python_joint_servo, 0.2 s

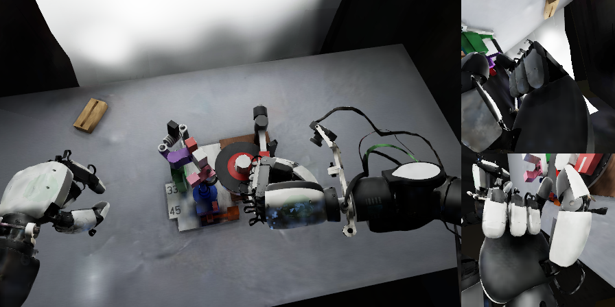R joints -42 -53 54 -69 41 -88, 416 -74 146, 50 19 -85, 24 -97 -8, 11, tips 44 91 66, 45 54 71, 27 74 4, 40 74 -9, 51 73 -27. L joints 59 -43 46 -44 -51 63, 415 221 124, 19 -86 -48, 98 14 13, 14, tips 36 -92 67, 35 -51 69, 12 -75 5, 24 -77 -10, 38 -77 -26. Camera 224 18 640, 42 -7 -90, -16 -99 0
right.servo_j([-0.729, -0.927, 0.939, -1.198, 0.723, -1.534])
right.gripper.move(0.011)
right.move_thumb(0.044, 0.091, 0.066)
right.move_index(0.045, 0.054, 0.071)
right.move_middle(0.027, 0.074, 0.004)
right.move_ring(0.040, 0.074, -0.009)
right.move_little(0.051, 0.073, -0.027)
left.servo_j([1.022, -0.744, 0.807, -0.761, -0.892, 1.099])
left.gripper.move(0.014)
left.move_thumb(0.036, -0.092, 0.067)
left.move_index(0.035, -0.051, 0.069)
left.move_middle(0.012, -0.075, 0.005)
left.move_ring(0.024, -0.077, -0.010)
left.move_little(0.038, -0.077, -0.026)

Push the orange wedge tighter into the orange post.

right.servo_j([-0.831, -0.939, 0.921, -1.146, 0.785, -1.703])
right.gripper.move(0.007)
left.servo_j([0.979, -0.808, 0.774, -0.878, -0.918, 1.167])
left.gripper.move(0.010)
